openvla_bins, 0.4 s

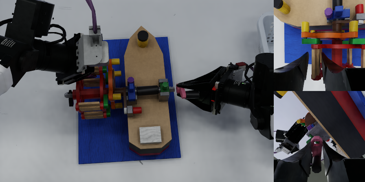R 109 -5 809, -86 -23 45, 3 87 50, 21. L -98 -49 780, 75 9 66, 6 98 -20, 24. Camera 860, 1 -37 -93

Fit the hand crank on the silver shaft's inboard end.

125 128 128 125 128 128 0 128 128 128 128 128 128 72
